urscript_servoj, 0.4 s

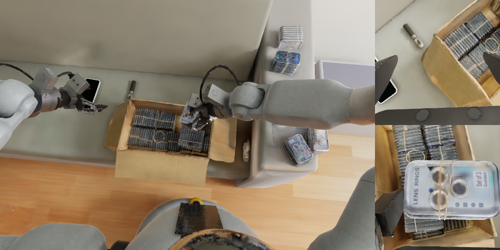R joints -138 -65 75 101 89 -15 -5, 443 55 237, 14 53 -84, 97 -24 1, 92. L joints 36 3 12 -105 -61 30 31, 448 380 306, 43 -37 -82, -65 -76 1, 97. Camera 116 33 1101, 31 3 -95, 10 -100 0
servoj([-2.4035, -1.1411, 1.3020, 1.7708, 1.5510, -0.2686, -0.0923]) # right
rq_move(18) # right
servoj([0.6226, 0.0528, 0.2047, -1.8372, -1.0690, 0.5260, 0.5364]) # left
rq_move(4) # left

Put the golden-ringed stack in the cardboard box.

servoj([-2.4870, -1.2401, 1.3352, 1.6986, 1.5678, -0.2503, -0.0535]) # right
rq_move(122) # right
rq_move(3) # left
